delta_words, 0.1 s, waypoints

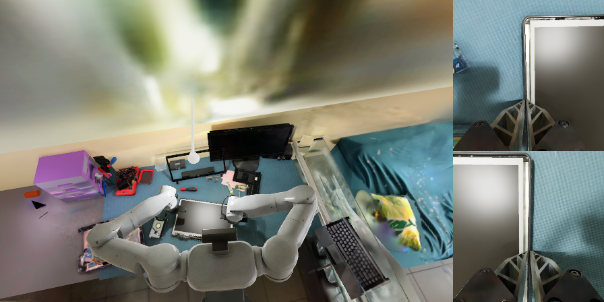R 40 1334 355, 0 100 0, 99 0 -14, 2. L -284 1335 404, 0 100 0, 99 0 -14, 2. Camera 1352, 0 85 52, 100 0 0

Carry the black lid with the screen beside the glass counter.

R up 6 tipaway 0 close 2 L right 2 up 8 near 2 tipaway 0 close 2
